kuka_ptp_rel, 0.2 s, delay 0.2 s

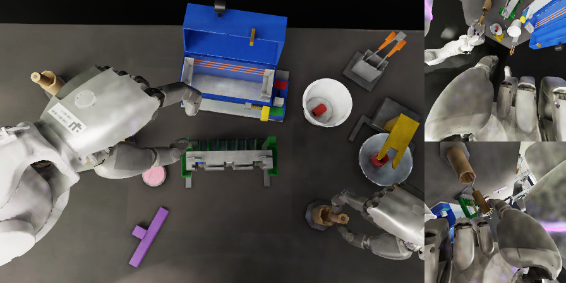R joints 90 -91 -35 117 -94 -14 23, 293 -208 146, -5 62 -79, -98 -19 -9, 17, tips -50 -74 197, -47 -98 196, -29 -70 100, -9 -76 95, 9 -85 85. L joints 93 -69 9 126 -67 13 -20, 399 50 389, 6 -58 -81, 96 -18 21, 28, tips -46 78 194, -44 113 194, -23 78 97, -4 79 90, 17 85 83. Camera 302 11 866, 16 1 -99, 4 -100 -1

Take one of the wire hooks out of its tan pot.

R: PTP_REL {A1 1.01, A2 -1.29, A3 1.25, A4 0.65, A5 1.52, A6 2.94, A7 0.96}
R: GRIP(0.0)
L: GRIP(30.3)
